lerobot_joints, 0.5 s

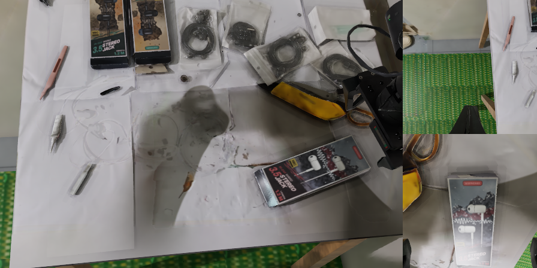R joints 2 87 66 -69 0 73, 259 -301 123, 1 1 -100, -94 -33 -1, 98. L joints 14 77 98 -84 5 11, 274 359 317, 47 1 -89, 3 -100 0, 0. Camera 5 -2 713, 39 -6 -92, -3 -100 5
{"right_j1.pos": 1.7, "right_j2.pos": 86.6, "right_j3.pos": 66.5, "right_j4.pos": -69.0, "right_j5.pos": -0.5, "right_j6.pos": 72.6, "right_grip.pos": 100, "left_j1.pos": 13.5, "left_j2.pos": 76.8, "left_j3.pos": 98.0, "left_j4.pos": -83.9, "left_j5.pos": 5.5, "left_j6.pos": 10.5, "left_grip.pos": 0}

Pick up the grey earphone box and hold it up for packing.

{"right_j1.pos": 1.8, "right_j2.pos": 86.6, "right_j3.pos": 66.2, "right_j4.pos": -70.2, "right_j5.pos": 0.0, "right_j6.pos": 72.5, "right_grip.pos": 100, "left_j1.pos": 13.5, "left_j2.pos": 76.8, "left_j3.pos": 98.0, "left_j4.pos": -83.9, "left_j5.pos": 5.5, "left_j6.pos": 10.5, "left_grip.pos": 0}
